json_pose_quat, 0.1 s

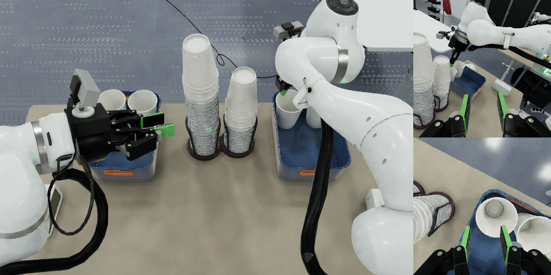R 736 -229 191, 21 15 -97, 45 -89 -4, 47. L 426 84 455, 41 -87 -26, -81 -48 33, 44. Camera 0 -4 1058, 55 1 -83, 0 -100 -2
{"right": {"position": [0.736, -0.229, 0.191], "rotation": [0.049, -0.966, -0.225, -0.119], "gripper": 0.047}, "left": {"position": [0.426, 0.084, 0.455], "rotation": [0.410, 0.733, -0.304, 0.450], "gripper": 0.044}}

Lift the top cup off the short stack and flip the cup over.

{"right": {"position": [0.694, -0.210, 0.236], "rotation": [0.113, -0.925, -0.289, -0.220], "gripper": 0.087}}
